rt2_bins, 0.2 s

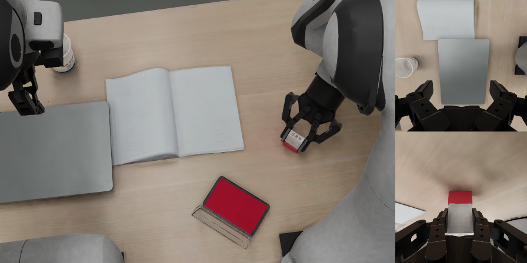R 255 -226 43, -52 49 -70, -68 -73 0, 33. L 320 254 298, -4 -1 -100, -100 0 4, 85. Camera -61 23 1060, 33 -4 -94, -11 -99 0

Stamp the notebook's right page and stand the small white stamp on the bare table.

0 128 128 128 128 128 128 82 128 128 128 128 128 128 0
